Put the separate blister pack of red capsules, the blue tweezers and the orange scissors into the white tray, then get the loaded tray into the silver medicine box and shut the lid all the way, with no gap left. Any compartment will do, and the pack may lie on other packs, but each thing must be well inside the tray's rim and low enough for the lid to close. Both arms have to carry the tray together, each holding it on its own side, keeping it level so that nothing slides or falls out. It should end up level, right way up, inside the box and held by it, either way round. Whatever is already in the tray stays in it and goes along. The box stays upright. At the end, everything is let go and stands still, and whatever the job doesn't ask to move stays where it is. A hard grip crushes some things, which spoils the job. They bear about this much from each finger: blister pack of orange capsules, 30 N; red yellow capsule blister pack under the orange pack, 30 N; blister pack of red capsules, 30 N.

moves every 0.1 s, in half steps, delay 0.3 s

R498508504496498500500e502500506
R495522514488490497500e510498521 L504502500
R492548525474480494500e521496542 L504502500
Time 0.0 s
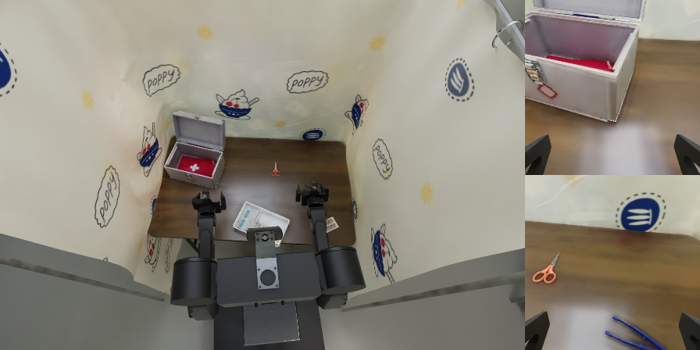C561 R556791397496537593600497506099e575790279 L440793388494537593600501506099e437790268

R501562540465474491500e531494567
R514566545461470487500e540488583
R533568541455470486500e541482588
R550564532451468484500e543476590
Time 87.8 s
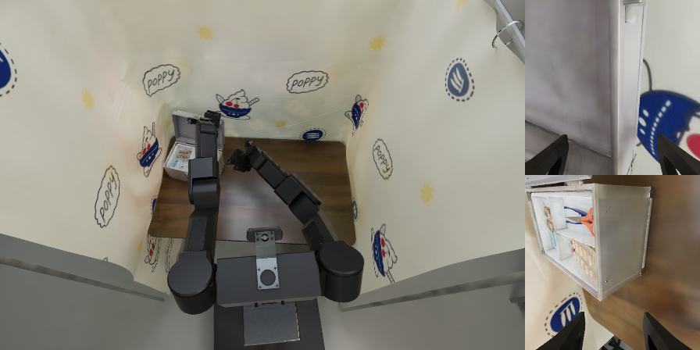C561 R462782418430570512568571481044e550750361 L447761466516570569520429568070e439734360

L508524505
L506520502
L506518498
L504512496
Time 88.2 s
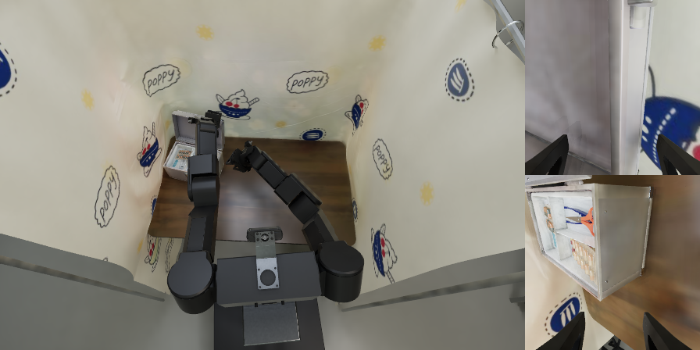C561 R462782418430570512568571481044e550750361 L447764468516570569520429568070e439731361

L504508498
L504508498
L504508498
L502506498
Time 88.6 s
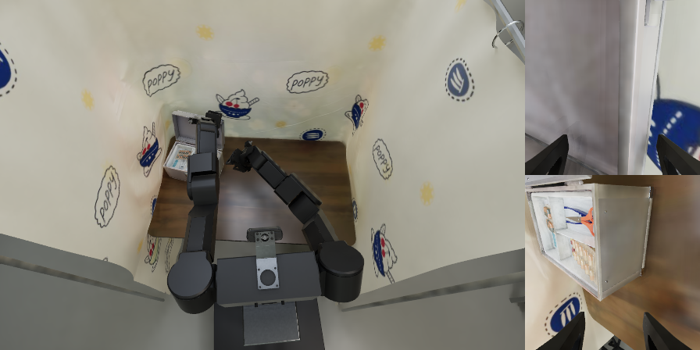C561 R462782418430570512568571481044e550750361 L447765468517571568519430568070e439729361

hold
hold
hold
L498512496
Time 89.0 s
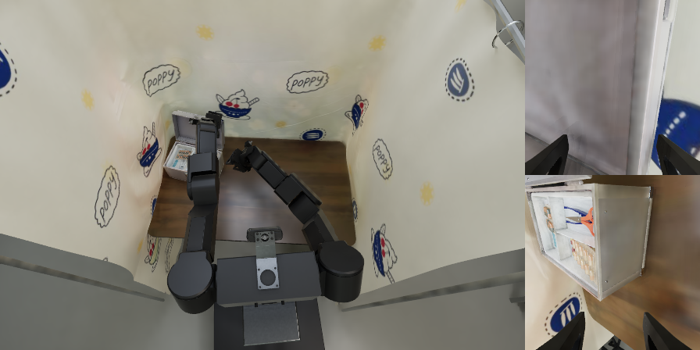C561 R462782418430570512568571481044e550750361 L448766468517571568518430569070e439730361

L498522494
L495514484
L492510473
L488496475
L486488475504500504500
L482488469504500504496
L477488462502498506500
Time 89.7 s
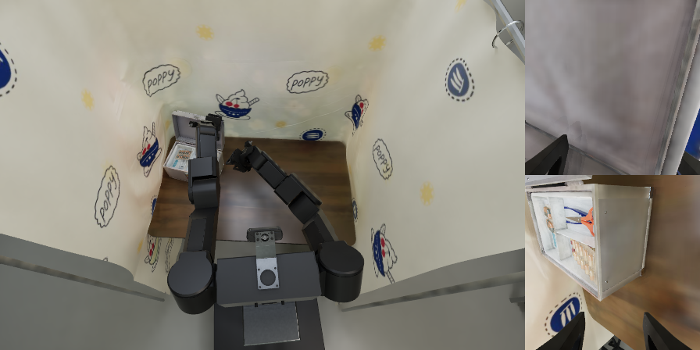C561 R462782418430570512568571481044e550750361 L448766465519571568517430569071e440736359

L476488454504498506500
L470492449504500506500
L462492443510498505495
L463490441512496503495
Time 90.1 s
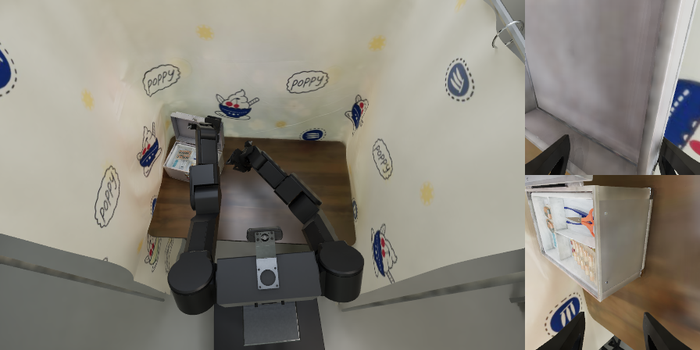C561 R462782418430570512568571481044e550750361 L448762457521570568517429568068e439745354

L459500429518496501486
L458502424524496502488
L461510431518496499494
L463524433516496497500
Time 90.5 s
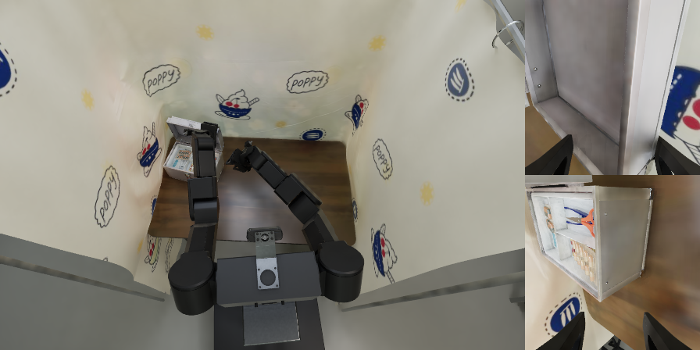C561 R462782418430570512568571481044e550750361 L445759448522564574516423562058e437755346

L465530431518498497500
L469534433516498497500
L469540437516496497500
L471538440520498498500
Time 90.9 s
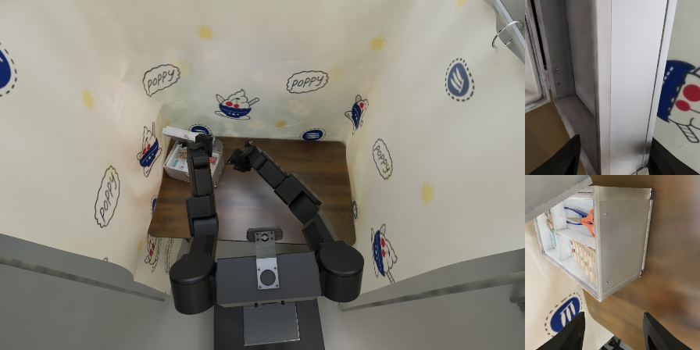C561 R462782418430570512568571481044e550750361 L441761436523551583514414550051e436769333

L474538442516496497500
L480550448514496497500
L489542459516500495500
L491546461512500495500
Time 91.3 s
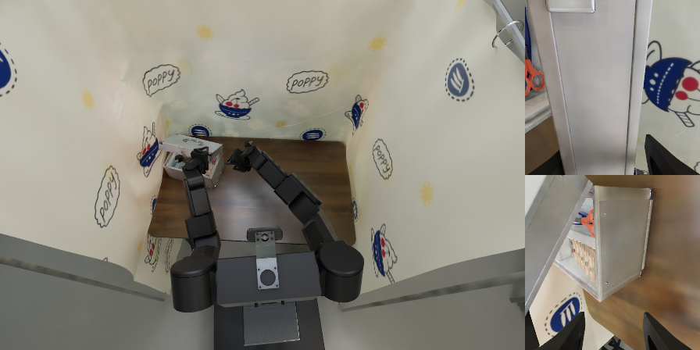C561 R462782418430570512568571481044e550750361 L436770424524540589511408538051e438781316

L490546469510498497500
L494542479506498498500
L497538484502500498500
L497528488
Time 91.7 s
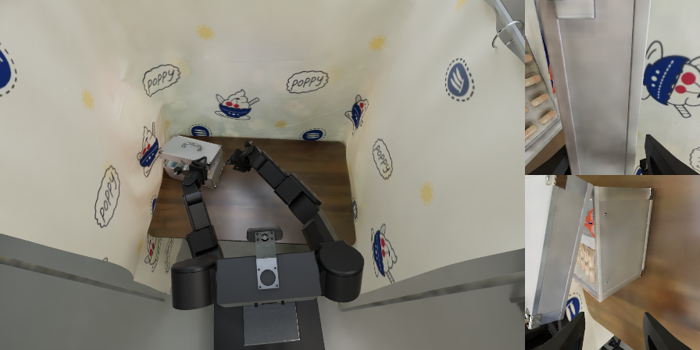C561 R462782418430570512568571481044e550750361 L434776419525529593509404527051e440786306

L497526488502498498500
L499522490
L499530488500500498500e492504477
L499526490e486504479
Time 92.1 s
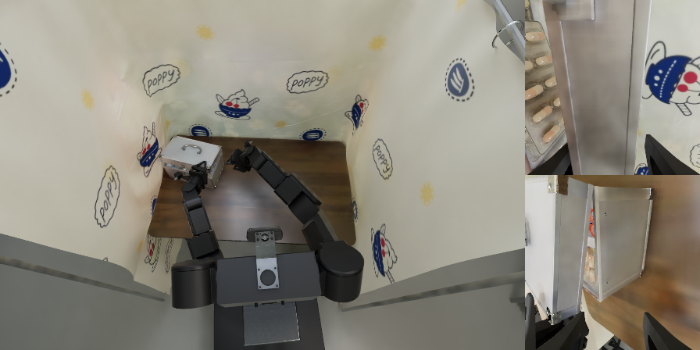C561 R462782418430570512568571481044e550750361 L434780417525525594507403524051e442787301

L497528488500502502500
L495522490
L495520490
L493512491
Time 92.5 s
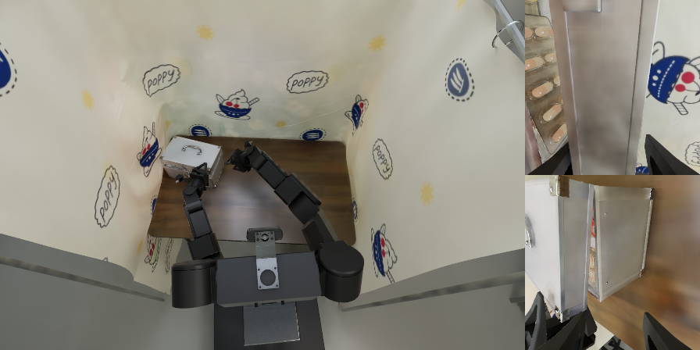C561 R462782418430570512568571481044e550750361 L435782417525522594505402521051e442788299

L494508494
L494506494
L494506494
L492506493
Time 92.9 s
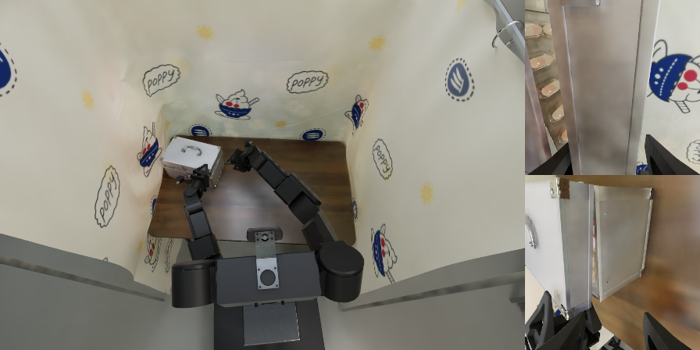C561 R462782418430570512568571481044e550750361 L435784416526522594504402522051e442788298

L494506494
L496502498
L500500500
hold
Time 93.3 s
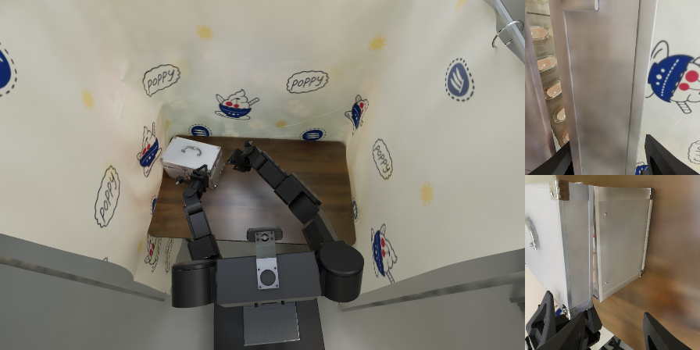C561 R462782418430570512568571481044e550750361 L434785416525523594505403522051e441788298

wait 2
L497498486
L492498471
L487496459
L481488460
L482486475
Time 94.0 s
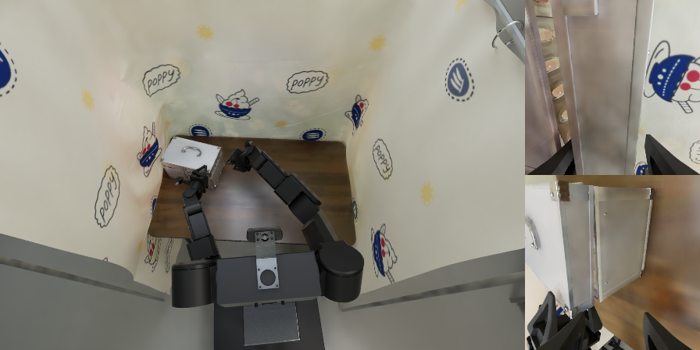C561 R462782418430570512568571481044e550750361 L434785414526523594506403523051e441789296

L470472468504496502507
L465464455502498500507
L469474463502496502505
L479486484
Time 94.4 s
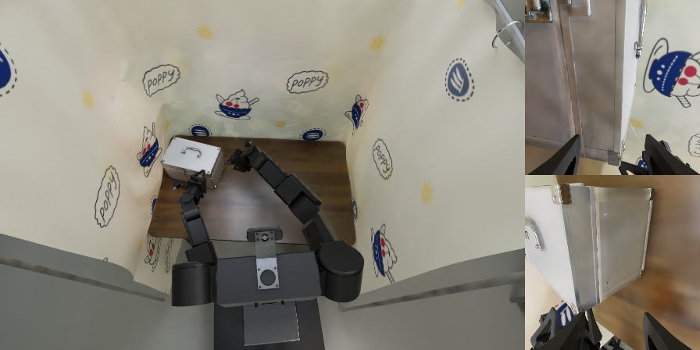C561 R462782418430570512568571481044e550750361 L432783408527523594506403522053e440790291

L496496498
hold
hold
hold
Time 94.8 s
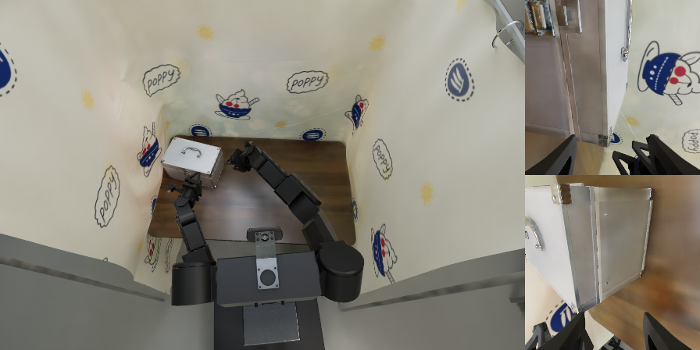C561 R462782418430570512568571481044e550750361 L428780403525523594507403522057e438790288

hold
hold
hold
hold
hold
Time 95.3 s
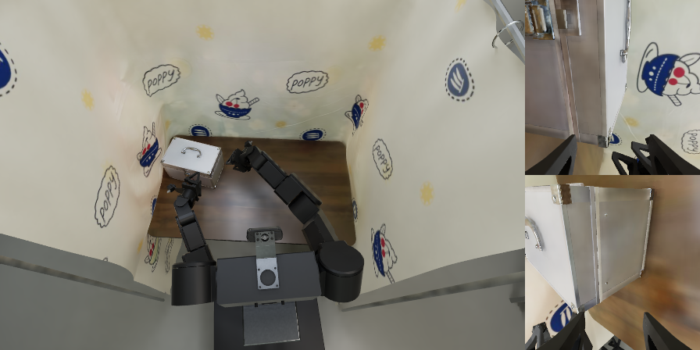C561 R462782418430570512568571481044e550750361 L428780403525523594507403522057e438790288

hold
hold
hold
hold
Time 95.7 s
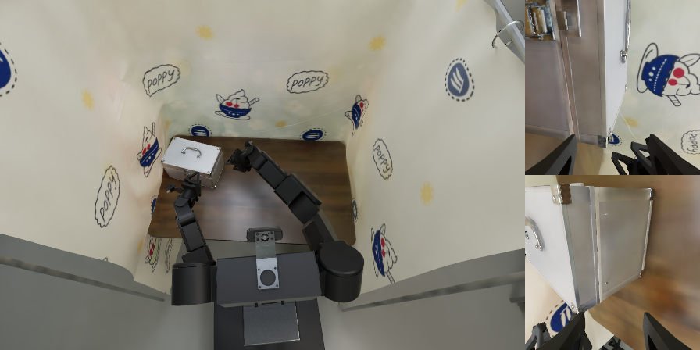C561 R462782418430570512568571481044e550750361 L428780403525523594507403522057e438790288

done
